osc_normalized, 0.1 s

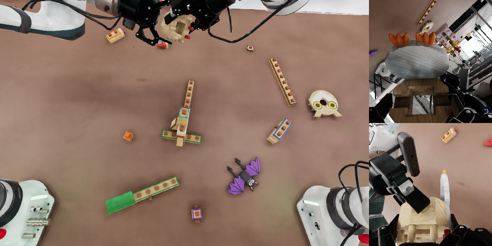R 477 16 352, -3 72 -69, 26 -66 -70, 77. L 479 15 347, -27 -94 -22, 68 -35 64, 90. Camera 5 1 790, 37 -2 -93, 2 -100 3

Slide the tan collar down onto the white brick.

[-0.002, -0.001, 0.001, 0.000, 0.000, 0.000, 0.18, 0.002, 0.002, 0.000, 0.000, 0.000, 0.000, -1.00]
